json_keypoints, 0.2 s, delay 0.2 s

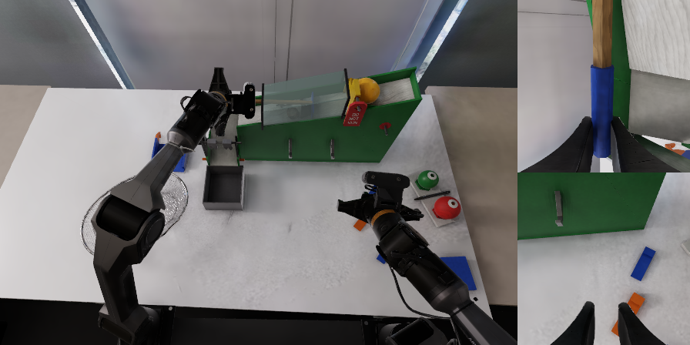R 290 -223 214, 69 -6 -72, -8 -100 1, 18. L 544 140 233, 71 -2 -71, -71 -1 -71, 14. Camera 3 0 875, 46 5 -89, 6 -100 -2
{"right": {"points": [207.7, -215.8, 300.8, 291.6, -204.4, 213.8, 288.7, -242.0, 214.1]}, "left": {"points": [459.7, 141.8, 317.8, 532.4, 139.7, 220.9, 556.3, 140.0, 244.8]}}

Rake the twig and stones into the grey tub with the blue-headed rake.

{"right": {"points": [207.7, -215.8, 300.8, 291.7, -204.3, 213.8, 288.7, -242.3, 214.2]}, "left": {"points": [449.4, 198.1, 322.2, 527.8, 209.9, 231.5, 541.8, 208.9, 245.7]}}
